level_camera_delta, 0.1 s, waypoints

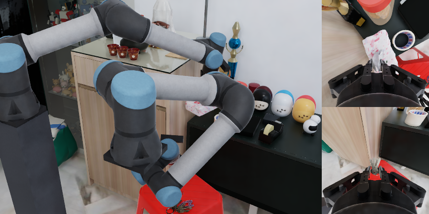R 52 907 1188, 9 71 70, 99 0 -13, 26. L 221 730 1529, -13 97 19, 32 22 -92, 21. Camera 1048, 0 48 88, 100 0 0

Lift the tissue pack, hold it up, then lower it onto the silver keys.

R499501500500500501474 L502481503500498499479
